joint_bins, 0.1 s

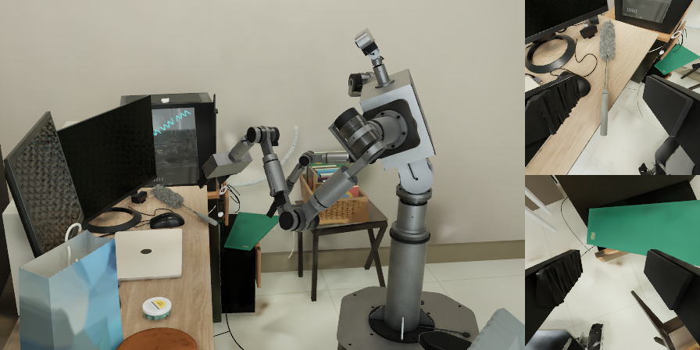R joints 118 -89 -58 -77 10 53 -9, 615 -424 -220, 50 -3 -87, -2 -100 2, 72. L joints 23 85 -78 -106 -14 97 -6, 712 199 147, 59 -39 -70, -61 -79 -8, 72. Base. Camera 171 1960 839, 19 -92 -34, -98 -20 0

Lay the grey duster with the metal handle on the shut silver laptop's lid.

128 128 128 128 128 128 128 254 128 128 128 128 128 128 128 251 128 128 128
